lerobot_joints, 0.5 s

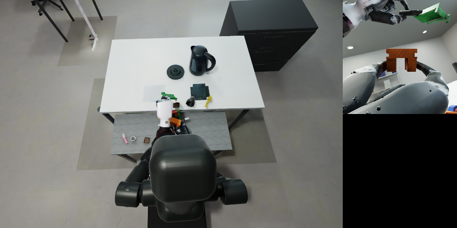R joints -5 -8 35 -16 51 -7 -25, 386 6 148, 36 71 61, 92 -19 -33, 39, tips -1 96 168, -4 155 182, -10 98 117, -31 99 119, -48 100 120. L joints -36 -4 -28 -31 134 1 -45, 477 67 305, 84 31 -45, 54 -35 76, 13, tips -6 115 157, -7 156 166, 8 110 110, 33 113 109, 41 114 111. Camera 40 24 1092, 40 1 -92, -2 -100 -2
{"right_j1.pos": -5.5, "right_j2.pos": -7.6, "right_j3.pos": 35.4, "right_j4.pos": -15.7, "right_j5.pos": 51.4, "right_j6.pos": -7.2, "right_j7.pos": -25.0, "right_grip.pos": 43, "right_thumb_x.pos": -1.5, "right_thumb_y.pos": 95.7, "right_thumb_z.pos": 167.9, "right_index_x.pos": -3.6, "right_index_y.pos": 155.5, "right_index_z.pos": 182.0, "right_middle_x.pos": -9.6, "right_middle_y.pos": 97.7, "right_middle_z.pos": 117.0, "right_ring_x.pos": -30.6, "right_ring_y.pos": 98.9, "right_ring_z.pos": 118.9, "right_little_x.pos": -47.8, "right_little_y.pos": 100.4, "right_little_z.pos": 120.4, "left_j1.pos": -36.2, "left_j2.pos": -3.7, "left_j3.pos": -28.3, "left_j4.pos": -31.5, "left_j5.pos": 133.8, "left_j6.pos": 0.7, "left_j7.pos": -44.6, "left_grip.pos": 14, "left_thumb_x.pos": -6.3, "left_thumb_y.pos": 115.1, "left_thumb_z.pos": 156.5, "left_index_x.pos": -6.6, "left_index_y.pos": 155.9, "left_index_z.pos": 165.6, "left_middle_x.pos": 7.8, "left_middle_y.pos": 109.5, "left_middle_z.pos": 109.6, "left_ring_x.pos": 32.7, "left_ring_y.pos": 112.7, "left_ring_z.pos": 109.3, "left_little_x.pos": 41.3, "left_little_y.pos": 114.3, "left_little_z.pos": 110.9}

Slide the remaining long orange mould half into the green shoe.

{"right_j1.pos": -4.2, "right_j2.pos": -5.9, "right_j3.pos": 33.8, "right_j4.pos": -14.8, "right_j5.pos": 50.4, "right_j6.pos": -6.3, "right_j7.pos": -23.0, "right_grip.pos": 0, "right_thumb_x.pos": -1.7, "right_thumb_y.pos": 95.2, "right_thumb_z.pos": 168.1, "right_index_x.pos": -3.5, "right_index_y.pos": 154.8, "right_index_z.pos": 182.0, "right_middle_x.pos": -9.6, "right_middle_y.pos": 97.7, "right_middle_z.pos": 117.0, "right_ring_x.pos": -30.6, "right_ring_y.pos": 98.9, "right_ring_z.pos": 118.9, "right_little_x.pos": -47.8, "right_little_y.pos": 100.4, "right_little_z.pos": 120.4, "left_j1.pos": -32.1, "left_j2.pos": 1.5, "left_j3.pos": -38.0, "left_j4.pos": -35.2, "left_j5.pos": 135.2, "left_j6.pos": 6.2, "left_j7.pos": -33.8, "left_grip.pos": 0, "left_thumb_x.pos": -6.3, "left_thumb_y.pos": 114.9, "left_thumb_z.pos": 156.6, "left_index_x.pos": -6.6, "left_index_y.pos": 156.2, "left_index_z.pos": 165.7, "left_middle_x.pos": 7.8, "left_middle_y.pos": 109.5, "left_middle_z.pos": 109.6, "left_ring_x.pos": 32.7, "left_ring_y.pos": 112.7, "left_ring_z.pos": 109.3, "left_little_x.pos": 41.3, "left_little_y.pos": 114.3, "left_little_z.pos": 110.9}
